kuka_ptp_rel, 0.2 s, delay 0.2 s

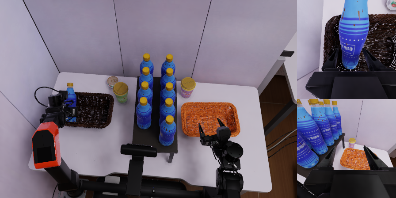R joints 0 51 -39 -8 24 -3, 239 -272 301, 94 34 -4, 34 -94 0, 82. L joints 16 93 -53 7 -5 9, 358 410 96, 65 10 -76, 7 -99 -8, 73. Camera -231 -58 1262, 50 4 -86, 9 -100 0

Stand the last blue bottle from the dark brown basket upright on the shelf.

R: GRIP(82.4)
L: PTP_REL {A1 0.22, A2 -0.21, A3 -0.29, A4 0.52, A5 -0.16, A6 0.16}
L: GRIP(73.9)
